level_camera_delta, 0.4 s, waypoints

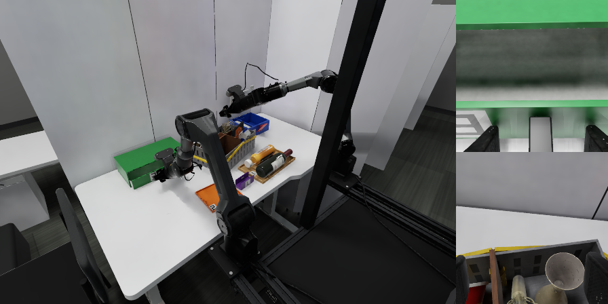R -5 431 1021, -62 53 58, 67 -3 74, 67. L -278 633 802, -52 60 60, 76 0 65, 49. Camera 662, 0 54 84, 100 0 0

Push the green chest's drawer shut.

R498489498499500503500 L486496516501499500501
